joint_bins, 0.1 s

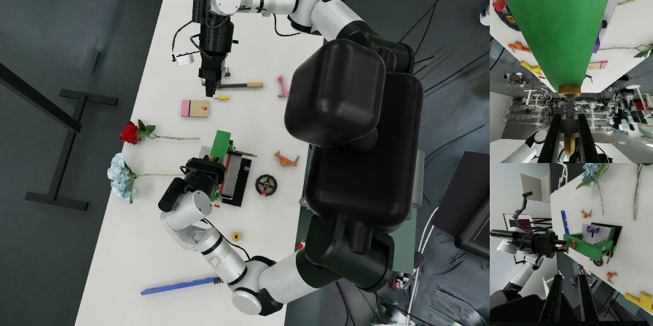R joints -50 -60 12 -95 -110 83 -61, 377 -142 394, -3 79 -61, 5 -61 -79, 21. L joints -44 37 -15 -106 79 83 -43, 344 35 299, -2 -72 -69, 100 -1 -2, 22. Camera 198 234 1250, 5 -22 -97, -98 -22 0

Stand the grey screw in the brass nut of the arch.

128 128 128 128 128 128 128 62 128 128 128 128 128 128 128 0
